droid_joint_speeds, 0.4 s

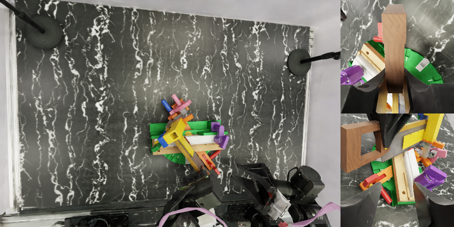R joints -5 64 30 -24 -80 -84, 226 -160 145, 17 97 -15, 89 -9 45, 49. L joints -50 96 71 -37 31 93, 216 -45 115, -15 -63 -76, -53 70 -48, 18. Camera 458 179 723, -6 -18 -98, 2 -98 18

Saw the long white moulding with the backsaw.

[0.00, 0.00, 0.00, 0.00, 0.00, 0.00, 0.47, 0.15, 0.03, 0.03, -0.08, 0.07, 0.15, 1.00]
